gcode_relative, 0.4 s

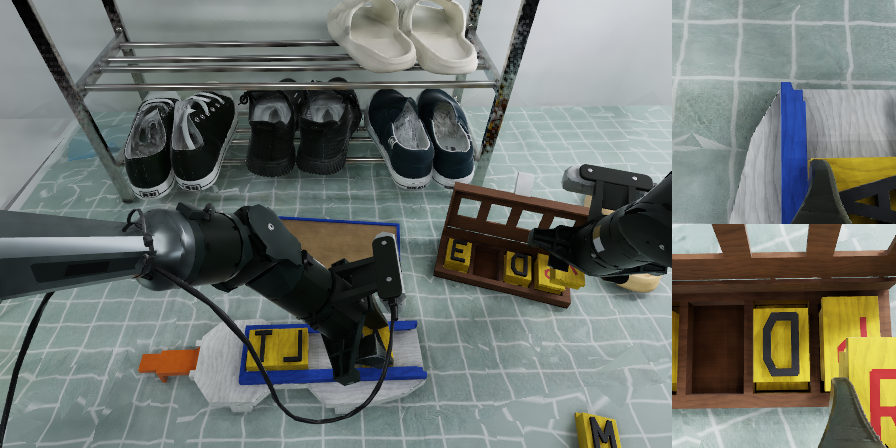R 346 -279 93, 47 -16 -87, -32 -95 0, 36. L 243 -17 73, 1 -59 -81, -100 -1 0, 43. Camera 2 35 527, 69 0 -72, -1 -100 0

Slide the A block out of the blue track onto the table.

T1 G91 G1 X0.0 Y0.0 Z0.0 A0.0 B0.0 C0.0 S25.6
T2 G91 G1 X0.3 Y-10.2 Z-0.1 A0.0 B0.0 C0.0 S40.9
